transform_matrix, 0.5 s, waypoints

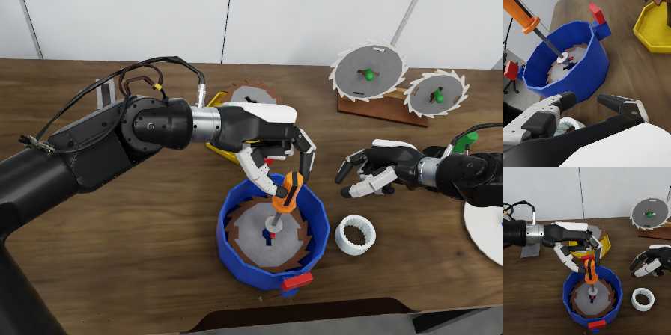R 418 -136 77, -17 85 -50, 87 -11 -48, 27, tips -5 118 183, -5 164 178, -14 122 115, -33 124 111, -52 127 109. L 360 2 203, -70 -44 -57, 47 -88 10, 24, tips 9 122 179, 8 165 176, 17 124 114, 36 124 110, 55 128 108. Camera 84 181 724, 50 -20 -84, -16 -98 14
right matrix: 0.460 0.872 -0.170 0.418 0.515 -0.105 0.851 -0.136 0.723 -0.479 -0.497 0.077; gripper: 0.027; thumb: -0.005 0.118 0.183; index: -0.005 0.164 0.178; middle: -0.014 0.122 0.115; ring: -0.033 0.124 0.111; little: -0.052 0.127 0.109
left matrix: 0.543 0.471 -0.695 0.360 0.195 -0.876 -0.441 0.002 -0.817 0.104 -0.567 0.203; gripper: 0.024; thumb: 0.009 0.122 0.179; index: 0.008 0.165 0.176; middle: 0.017 0.124 0.114; ring: 0.036 0.124 0.110; little: 0.055 0.128 0.108

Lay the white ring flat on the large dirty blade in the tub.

right matrix: -0.067 0.958 -0.279 0.363 0.809 0.215 0.547 -0.157 0.584 -0.189 -0.790 0.073; gripper: 0.033; thumb: -0.005 0.119 0.183; index: -0.005 0.163 0.178
left matrix: 0.545 0.471 -0.694 0.360 0.195 -0.876 -0.442 0.003 -0.816 0.105 -0.569 0.202; gripper: 0.000; thumb: 0.009 0.121 0.179
